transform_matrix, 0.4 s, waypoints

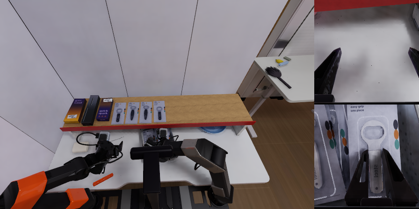R 269 -64 43, 69 -11 -72, -10 -99 5, 18. L 238 209 139, 81 -8 -58, -10 -100 0, 92. Camera -106 -14 840, 64 -2 -77, -5 -100 -1
right matrix: 0.716 -0.104 0.690 0.269 -0.042 -0.993 -0.106 -0.064 0.696 0.046 -0.716 0.043; gripper: 0.018
left matrix: 0.582 -0.099 0.807 0.238 -0.059 -0.995 -0.080 0.209 0.811 -0.001 -0.585 0.139; gripper: 0.092

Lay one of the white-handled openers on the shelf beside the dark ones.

right matrix: 0.695 -0.111 0.710 0.274 -0.078 -0.994 -0.079 -0.060 0.715 -0.001 -0.699 0.086; gripper: 0.000
left matrix: 0.583 -0.098 0.807 0.238 -0.059 -0.995 -0.079 0.209 0.811 -0.001 -0.586 0.139; gripper: 0.093
